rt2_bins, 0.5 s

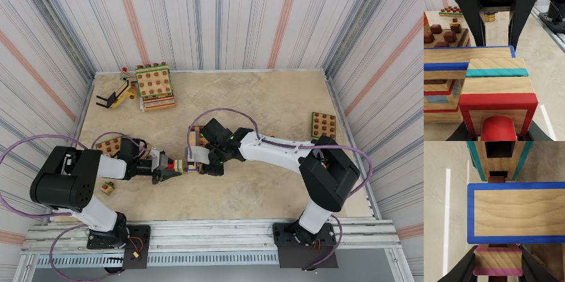R 216 29 71, 0 50 -87, 100 0 0, 31. L 216 114 66, 2 -97 -24, -100 -2 -1, 31. Camera -113 -6 845, 49 0 -87, -2 -100 -1

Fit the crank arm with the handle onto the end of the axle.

0 128 128 128 128 128 128 255 129 129 128 128 128 128 255
